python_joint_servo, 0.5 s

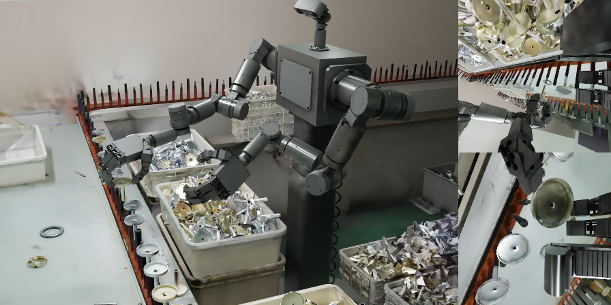R joints -51 111 -124 45 106 19 64, 690 -98 242, 13 -2 -99, -98 15 -13, 51, tips -58 -63 139, -75 -127 142, -47 -137 137, -6 -90 64. L joints -102 -110 -35 83 -121 90 -146, 470 82 298, 48 -88 -6, 48 32 -82, 89, tips -59 64 141, -77 162 130, -57 190 129, -11 105 32. Camera 940 1680 986, -32 -88 -34, -94 34 0
right.servo_j([-0.898, 1.935, -2.168, 0.783, 1.857, 0.333, 1.121])
right.gripper.move(0.051)
right.move_thumb(-0.058, -0.063, 0.139)
right.move_index(-0.075, -0.127, 0.142)
right.move_middle(-0.047, -0.137, 0.137)
right.move_ring(-0.006, -0.090, 0.064)
left.servo_j([-1.786, -1.914, -0.615, 1.447, -2.113, 1.566, -2.553])
left.gripper.move(0.089)
left.move_thumb(-0.059, 0.064, 0.141)
left.move_index(-0.077, 0.162, 0.130)
left.move_middle(-0.057, 0.190, 0.129)
left.move_ring(-0.011, 0.105, 0.032)

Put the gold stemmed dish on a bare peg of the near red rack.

right.servo_j([-0.902, 1.948, -2.154, 0.769, 1.825, 0.332, 1.143])
right.gripper.move(0.046)
right.move_thumb(-0.058, -0.062, 0.139)
left.gripper.move(0.093)
left.move_thumb(-0.059, 0.064, 0.140)
left.move_index(-0.077, 0.161, 0.130)
